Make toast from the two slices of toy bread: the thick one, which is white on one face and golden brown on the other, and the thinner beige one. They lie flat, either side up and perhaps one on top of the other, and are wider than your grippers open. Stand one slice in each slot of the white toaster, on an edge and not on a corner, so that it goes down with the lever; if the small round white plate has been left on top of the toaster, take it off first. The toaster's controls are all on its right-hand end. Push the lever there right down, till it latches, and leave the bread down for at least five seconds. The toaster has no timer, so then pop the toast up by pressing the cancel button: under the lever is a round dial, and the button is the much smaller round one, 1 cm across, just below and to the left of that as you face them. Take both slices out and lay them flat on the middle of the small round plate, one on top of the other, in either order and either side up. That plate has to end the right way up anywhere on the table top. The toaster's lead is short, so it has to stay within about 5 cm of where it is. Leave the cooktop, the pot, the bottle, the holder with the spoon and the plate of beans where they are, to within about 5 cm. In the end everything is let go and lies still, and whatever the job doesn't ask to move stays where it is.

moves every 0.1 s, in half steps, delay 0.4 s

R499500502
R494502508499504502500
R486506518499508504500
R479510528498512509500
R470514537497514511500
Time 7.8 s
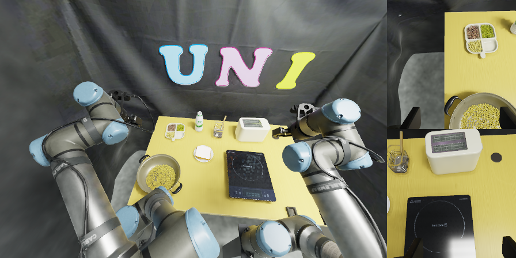C548 R607636366507589544599498488088 L424634383505588547599500489088

R464518545495518512500
R456520551495522514500
R449526557496526516500
R442532563494528516500
R433538567492532517500
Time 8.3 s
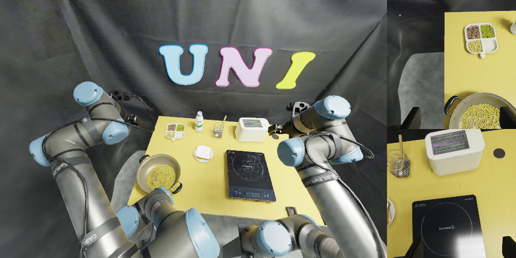C548 R603638371506590542598503480088 L424634383505588547599500489088

R427542569490534517500
R419548569491536519500
R414554568489538520500
R408560568488540518500
R403566565488542518500
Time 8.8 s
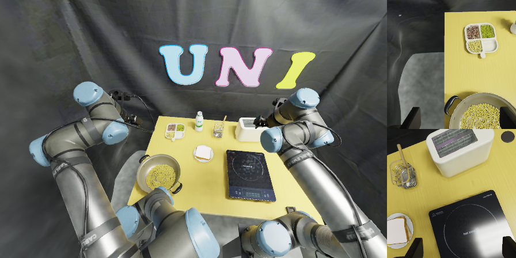C548 R593644383504593537592512462088 L424634383505588547599500489088

R396572562488542516500
R395576557488544516500
R391580551487544512500
R392586545487546512500
R390590539486546510500
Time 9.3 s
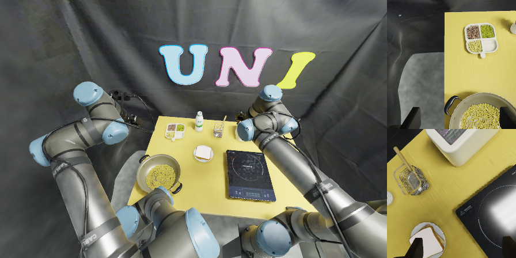C548 R571658400500596528571520432088 L424634383505588547599500489088

R393592532486546510500
R393592526487544507500
R396594521487542505500
R400594514487540505500
R405592508488538503500
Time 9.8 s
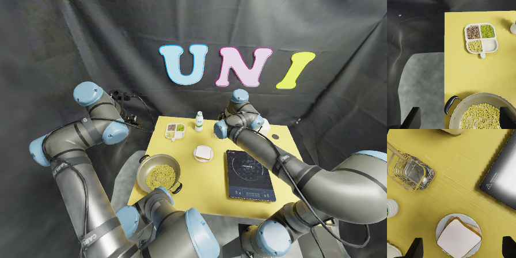C548 R547678410499598517540517410088 L424634383505588547599500489088

R412588504490538503500
R419582501490534501500
R429578498490532501500
R434572495492528500500
R443564494494526500500
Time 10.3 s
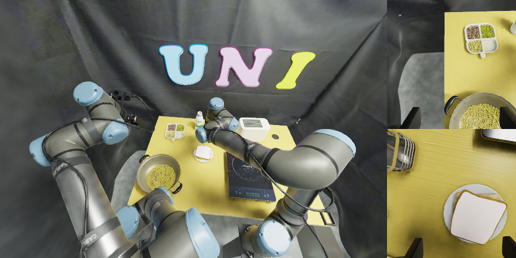C548 R524699414499600508509508401088 L424634383505588547599500489088

R452554492496522499500
R463544493496516499500
R472532495498512501500
R483520498498506501500
R491508498
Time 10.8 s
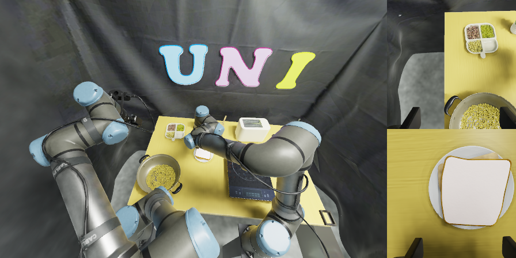C548 R510714413500600502487502401088 L424634383505588547599500489088

R498504499
hold
hold
hold
R498514499501502498500
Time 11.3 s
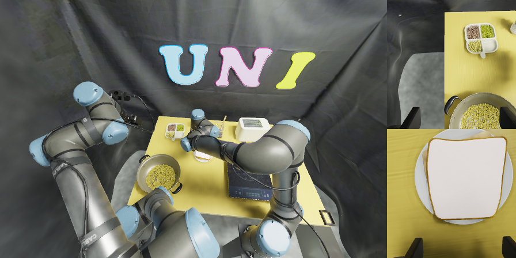C548 R505721412500600500478500402088 L424634383505588547599500489088

R499524496503502495500
R498534494505502495500
R501532496505500495500
R501530496
R501526498
R501524498501502498500
R500524500
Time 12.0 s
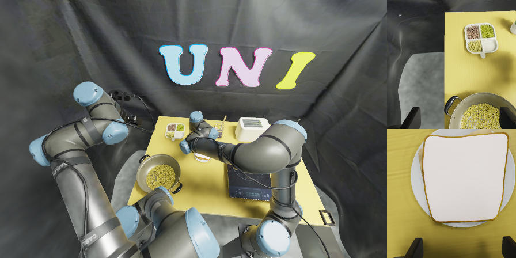C548 R504725411502600502477502403088 L424634383505588547599500489088

R502522499
R502520499
R501518498
R500518500
R500516500
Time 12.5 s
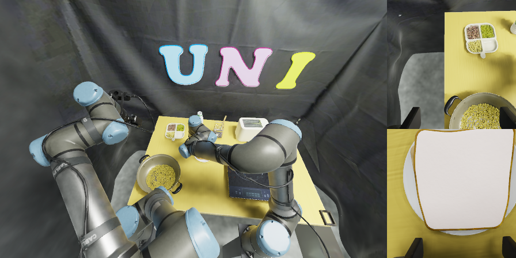C548 R504730411504600503477504403088 L424634383505588547599500489088

R502510499
R506504498
R510502497
R510500497
R510498499
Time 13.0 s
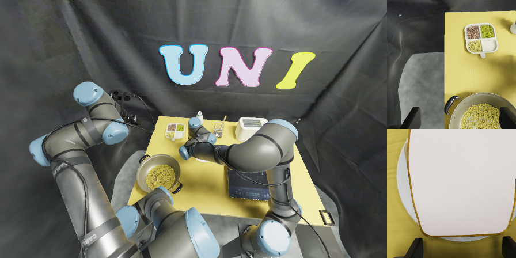C548 R504734411504600503477504403088 L424634383505588547599500489088

R508496500
R510496499
R508496500
R508498500
R506498500
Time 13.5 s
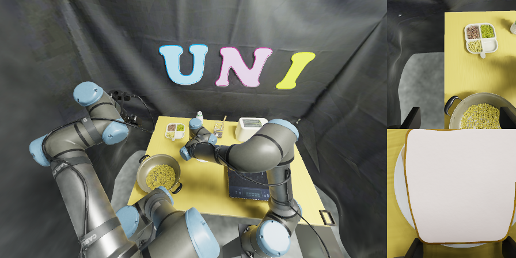C548 R506735410505600503477504403088 L424634383505588547599500489088

R506498500
R506496500
R506496500
R508496500
R508496500
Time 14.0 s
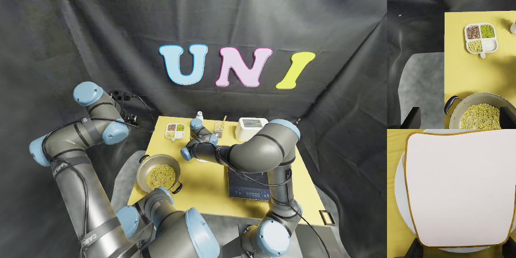C548 R507735410505600503477504403088 L424634383505588547599500489088

R508496500
R506498498
R506498500
R504498501
R504496501
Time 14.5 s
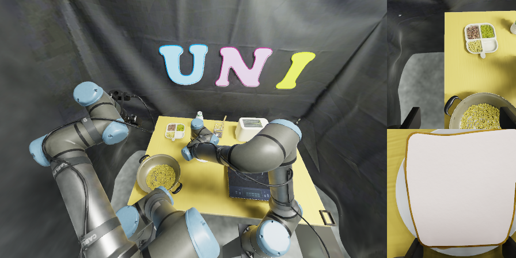C548 R508734409505600503477504403088 L424634383505588547599500489088

hold
hold
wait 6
R499500502502502499500
R497500503502506499500
R494500502500506500500
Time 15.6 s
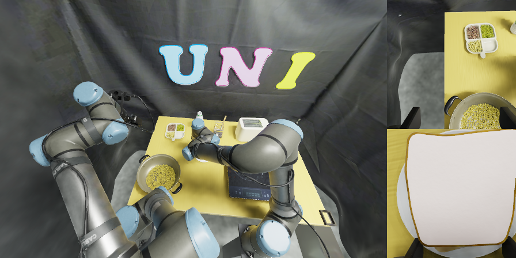C548 R509734409504600503477504403088 L424634383505588547599500489088

R498500499
R501500498
R506502498
R506502498
hold
R501500498
R504500499
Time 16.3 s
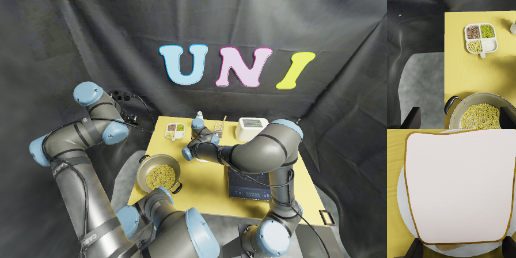C548 R509734410505600504474505404088 L424634383505588547599500489088

R506500498
R506500498
hold
hold
hold
hold
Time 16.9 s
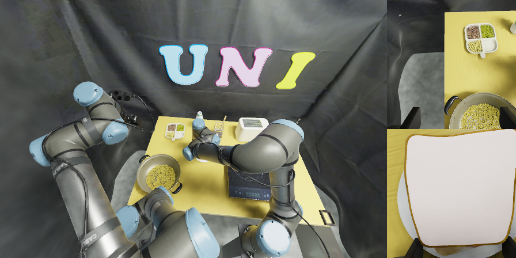C548 R511734409505600504474505404088 L424634383505588547599500489088

hold
R500500500500500500492
R500500500500500500492
R500500500500500500492
R500500500500500500494
R500500500500500500494
R500500500500500500494
R516468506505506505490
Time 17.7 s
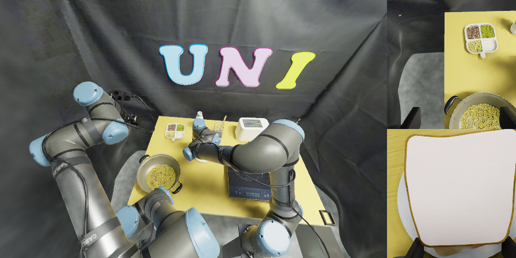C548 R511734409504600504474505404086 L424634383505588547599500489088

R533438514511512510490
R556424525519522518490
R568436530522526521490
R577444532525530522490
R577444533525528522490
R577444533526528522490
R579446533527528524490
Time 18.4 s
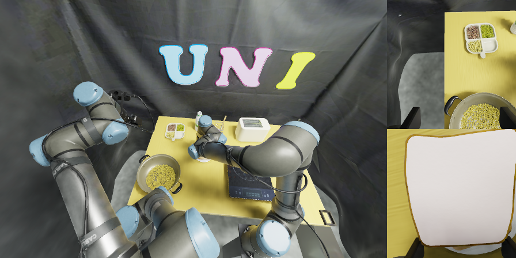C548 R517724412498599511465510407086 L424634383505588547599500489088

R577444533527530524490
R579444533525528524490
R579442533525528522490
R579444533526528522490
R580444535526528522490
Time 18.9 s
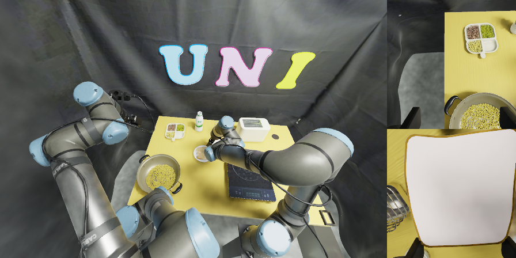C548 R535712420485593533443519420086 L424634383505588547599500489088

R581444534529526523490
R581442534529526523490
R581442532529526523490
R581442534528526521490
R583444534528526521490
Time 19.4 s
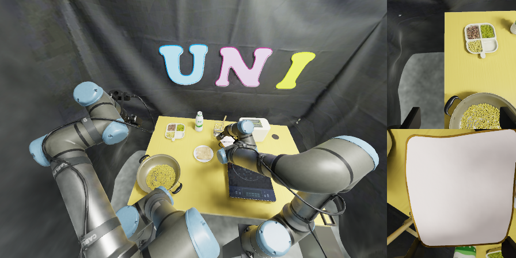C548 R553699427479581555423522439086 L424634383505588547599500489088

R581444534528524521490
R583444534528524521490
R584444536530524521490
R584442536532524520490
R586442537532522520490
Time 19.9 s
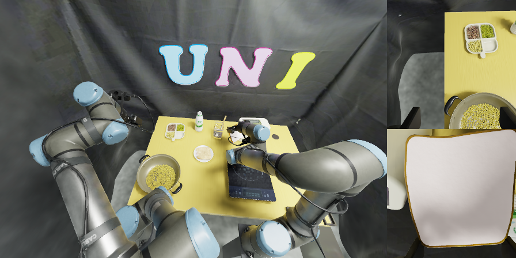C548 R570686434479563575411519459086 L424634383505588547599500489088

R588442535532522520490
R567460528525516516490
R544478519517512510490
R528490513512506507490
R528488513512506507490
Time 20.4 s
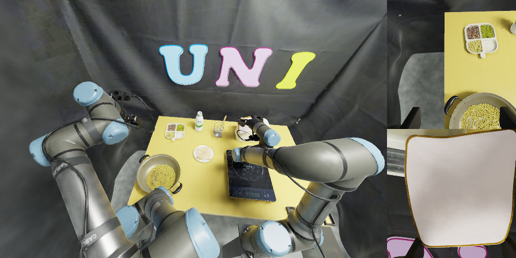C548 R589673442486540591403511480086 L424634383505588547599500489088

R530490513512506507490
R528490513512508505490
R531494515512508505490
R531496515512508507490
R531498517514506507490
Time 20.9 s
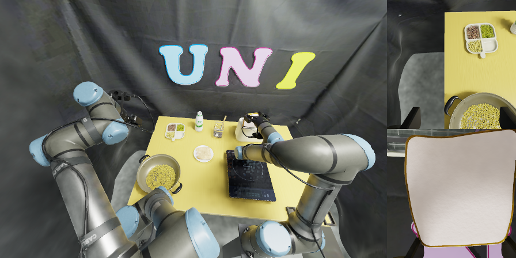C548 R600666446492524597401504490086 L424634383505588547599500489088

R529500515514506507490
R527500516512506507490
R522500513510506506490
R514500515505504503490
R509502518
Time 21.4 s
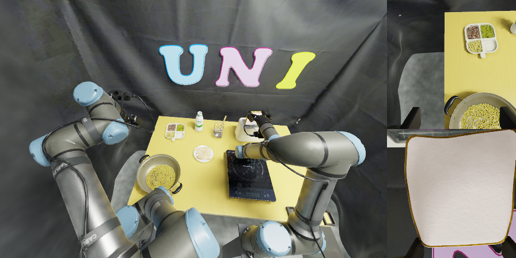C548 R608664450497513599400499497086 L424634383505588547599500489088

R504504522
R503504520
R503504518501500502490
R504504515
R504504515
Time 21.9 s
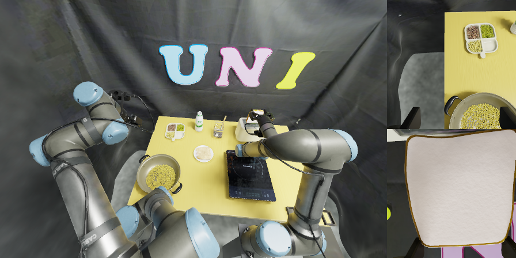C548 R611664453499508600400497500086 L424634383505588547599500489088

R504504514
R501504512
R501504510502502499490
R501504510
R501502510
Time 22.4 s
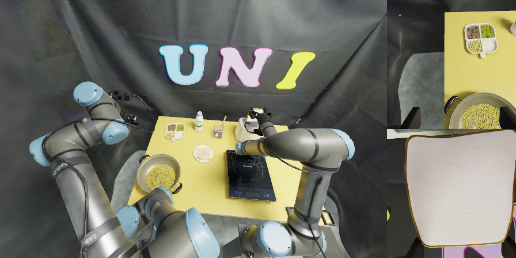C548 R612664457499507600400496500086 L424634383505588547599500489088

R500502508
R502502508
R502504508
R502504508
R500504506
